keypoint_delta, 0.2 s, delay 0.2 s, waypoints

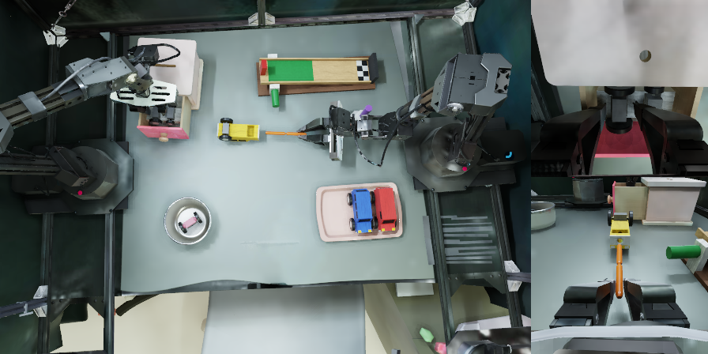R 96 993 296, -94 34 4, 4 -1 100, 7. L -284 945 341, 1 100 0, 100 -1 -4, 29. Camera 1029, 0 98 18, 100 0 0

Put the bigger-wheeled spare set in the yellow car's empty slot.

R500501499500498509499498494 L500501501471499499529499496
